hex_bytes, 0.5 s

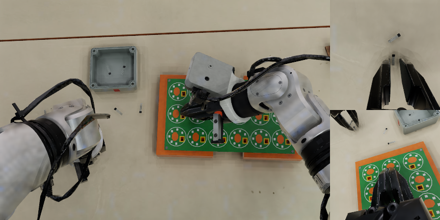R -20 645 172, -77 64 2, 4 1 100, 1. L -186 678 111, -17 98 -6, -32 1 95, 14. Camera 690, -8 96 26, 100 8 0

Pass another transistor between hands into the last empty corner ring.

85F7FF7B27F9800802FFF7EC7F47DE8067FC801D3C
